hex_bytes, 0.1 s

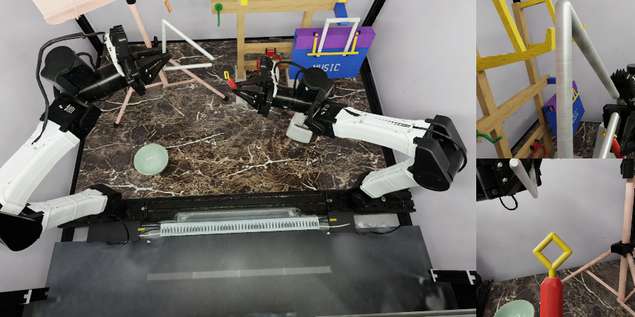R -5 549 425, -98 -8 20, 19 9 98, 12. L -166 440 431, 90 -13 41, 43 16 -89, 8. Camera 878, -1 92 38, 100 1 0

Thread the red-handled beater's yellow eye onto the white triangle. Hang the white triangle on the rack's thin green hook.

7F77EB81B81D80A7F9FFF800800800800800800FFF
